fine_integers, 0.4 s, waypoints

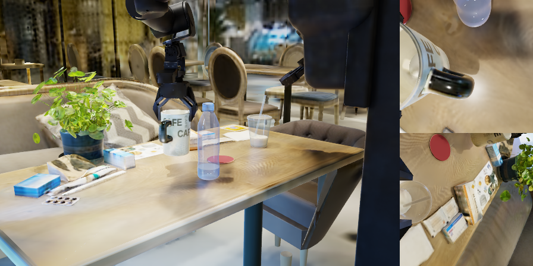R 287 -238 240, 57 57 -59, 70 -71 0, 43. L 372 211 147, 0 0 -100, 81 58 0, 90. Camera -578 1040 402, 70 -68 -23, -70 -71 0
28667,-23758,23972,-23364,-9588,-11902,4299,37179,21106,14715,-14370,-27901,-25,9038

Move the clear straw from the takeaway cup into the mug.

28653,-23733,23976,-23369,-9587,-11913,4275,37926,17529,14587,-7657,-30408,87,4872
